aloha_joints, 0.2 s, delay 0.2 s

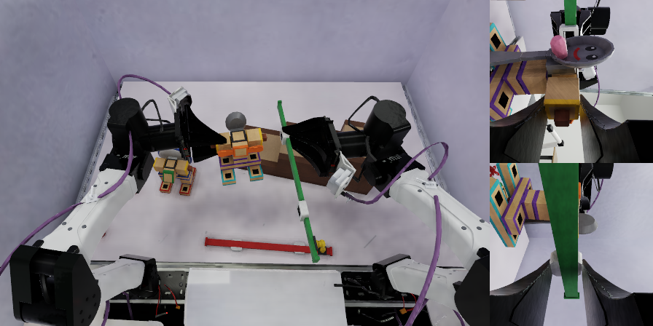R joints 20 70 48 21 -77 -88, 255 -47 323, -11 99 -1, 4 1 100, 31. L joints -9 69 47 19 72 -87, 242 96 322, 17 -98 -2, -1 -2 100, 31. Camera -110 32 836, 51 2 -86, 1 -100 -2
[-0.160, 1.203, 0.829, 0.331, 1.250, -1.518, 0.38, 0.354, 1.228, 0.842, 0.368, -1.336, -1.535, 0.37]

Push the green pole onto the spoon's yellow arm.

[-0.163, 1.203, 0.829, 0.317, 1.248, -1.520, 0.00, 0.369, 1.259, 0.837, 0.426, -1.347, -1.542, 0.00]
